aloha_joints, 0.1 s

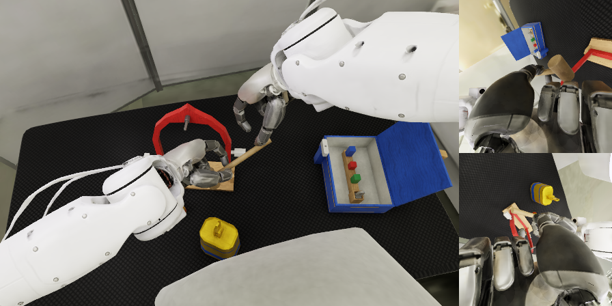R joints 150 -12 -65 92 -30 25 3, 458 -72 296, -33 7 -94, -94 -13 32, 36, tips -46 -73 201, -42 -117 201, -20 -77 99, -1 -80 93, 17 -86 82. L joints 91 -48 -6 114 -45 -5 -39, 429 -12 233, -13 -71 -69, 93 15 -32, 9, tips -40 88 192, -40 105 192, -21 76 101, -1 78 95, 16 83 83. Camera 176 45 780, 46 -11 -88, -23 -97 0
[1.586, -0.842, -0.102, 1.985, -0.778, -0.092, -0.676, 0.10, -0.040, 0.088, 0.192, -0.040, 0.105, 0.192, -0.021, 0.076, 0.101, -0.001, 0.078, 0.095, 0.016, 0.083, 0.083, 2.610, -0.209, -1.141, 1.598, -0.515, 0.431, 0.047, 0.37, -0.046, -0.073, 0.201, -0.042, -0.117, 0.201, -0.020, -0.077, 0.099, -0.001, -0.080, 0.093, 0.017, -0.086, 0.082]

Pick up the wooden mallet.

[1.589, -0.842, -0.104, 1.984, -0.776, -0.094, -0.674, 0.00, -0.040, 0.088, 0.192, -0.040, 0.105, 0.192, -0.021, 0.076, 0.101, -0.001, 0.078, 0.095, 0.016, 0.083, 0.083, 2.600, -0.220, -1.141, 1.618, -0.537, 0.400, 0.051, 0.38, -0.046, -0.073, 0.201, -0.042, -0.117, 0.201, -0.020, -0.077, 0.099, -0.001, -0.080, 0.093, 0.017, -0.086, 0.082]
